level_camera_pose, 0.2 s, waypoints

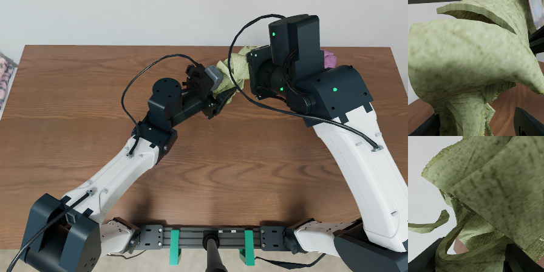R 119 441 334, -22 67 71, 23 74 -63, 44. L 63 497 322, 80 10 59, 59 -2 -81, 55. Camera 792, 1 94 34, 100 -1 0
R530610333478567571523574437044 L516624330580510559559498419055

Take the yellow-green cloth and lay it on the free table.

R530610334479567571522574436000 L516626331582511557557498418015
